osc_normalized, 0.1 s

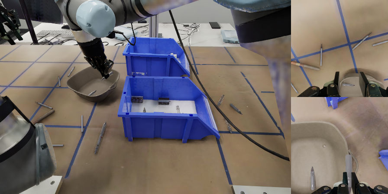R 473 177 136, 18 -11 -98, -51 -86 0, 9. L 530 522 254, 0 -23 -97, 97 -26 6, 34. Camera -68 -18 508, 74 5 -67, 5 -100 -2

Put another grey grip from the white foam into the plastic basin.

[0.007, 0.065, -0.113, -0.001, 0.000, 0.012, 1.00, 0.000, 0.000, 0.000, 0.000, 0.000, 0.000, 0.24]
